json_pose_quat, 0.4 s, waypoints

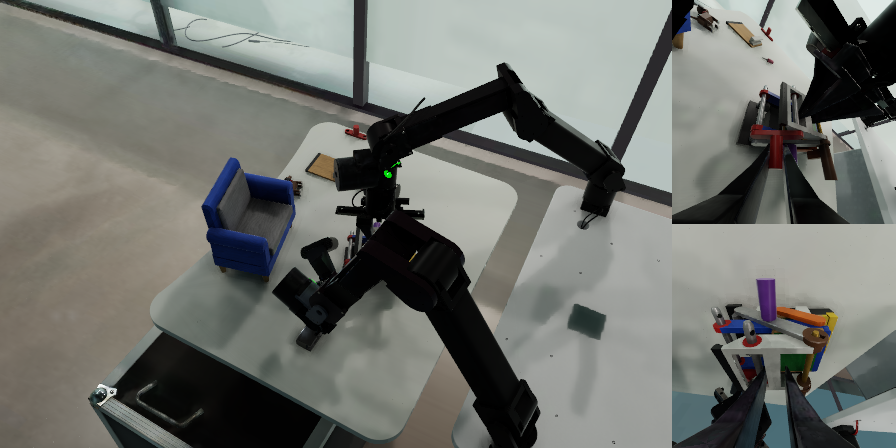R 359 33 87, -10 16 -98, -92 -38 3, 20. L 376 100 67, 6 -92 -39, -74 -30 60, 15. Camera 58 757 1024, 32 -58 -75, -88 -48 0
{"right": {"position": [0.359, 0.033, 0.087], "rotation": [0.038, -0.828, 0.553, 0.084], "gripper": 0.020}, "left": {"position": [0.376, 0.100, 0.067], "rotation": [0.494, 0.768, -0.322, 0.249], "gripper": 0.015}}

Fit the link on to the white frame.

{"right": {"position": [0.373, 0.010, 0.108], "rotation": [0.026, -0.837, 0.543, 0.059], "gripper": 0.019}, "left": {"rotation": [0.494, 0.768, -0.323, 0.250], "gripper": 0.000}}
